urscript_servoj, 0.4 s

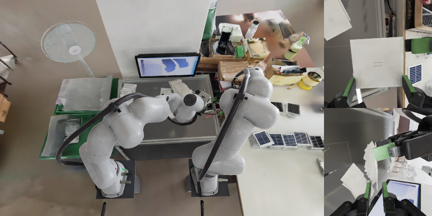R joints -12 17 -26 -122 49 85 121, 429 -386 198, -1 88 -47, 0 47 88, 25. L joints -54 25 -6 -115 3 170 -62, 368 -328 165, 24 -45 -86, -1 -89 46, 89. Camera -166 -30 1246, 46 0 -89, -2 -100 -1
servoj([-0.2050, 0.2928, -0.4518, -2.1365, 0.8555, 1.4845, 2.1119]) # right
rq_move(185) # right
servoj([-0.9392, 0.4330, -0.0976, -2.0008, 0.0457, 2.9608, -1.0832]) # left
rq_move(5) # left

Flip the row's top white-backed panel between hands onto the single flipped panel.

servoj([-0.1734, 0.2733, -0.4286, -2.2071, 0.8897, 1.5495, 2.0961]) # right
rq_move(32) # left
